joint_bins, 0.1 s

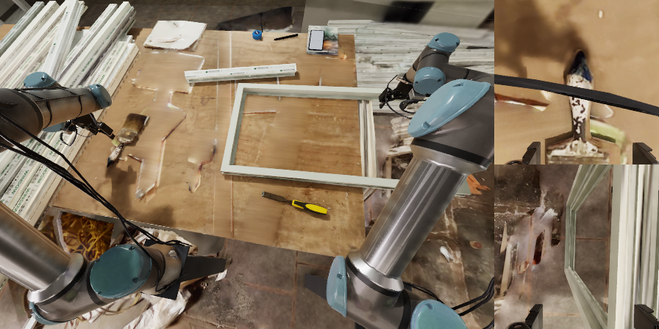R joints 72 -36 65 -118 -90 -20, 790 -471 72, 0 0 -100, -3 100 0, 87. L joints 120 -58 98 -130 -90 39, 470 780 114, 0 0 -100, 14 99 0, 87. Camera 73 8 859, 41 14 -90, 16 -98 -8

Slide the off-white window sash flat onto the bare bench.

120 127 131 126 128 120 255 128 128 128 128 128 128 254
